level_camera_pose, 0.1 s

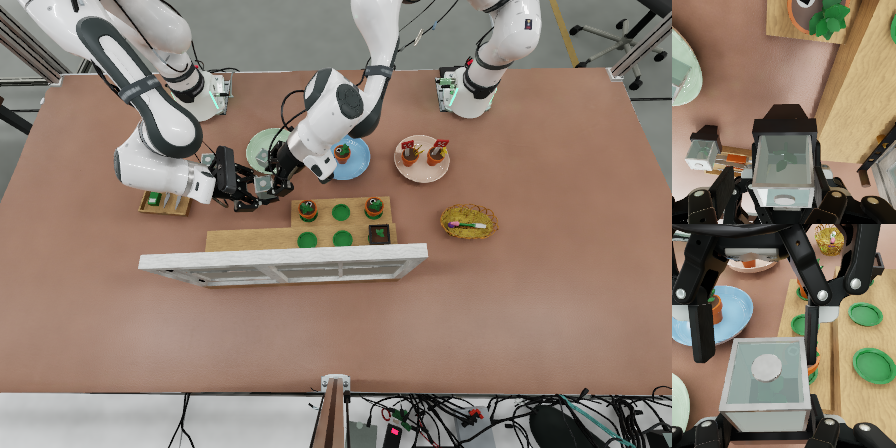R -223 763 369, 70 69 14, 20 1 -98, 61. L -200 716 382, -62 78 -9, 16 2 -99, 69. Camera 935, -2 94 33, 100 2 0
R444691342570569514520501402061 L450679345438578491516502401069

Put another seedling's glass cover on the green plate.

R444691342571570514519500402046 L446681342437576488519500402069
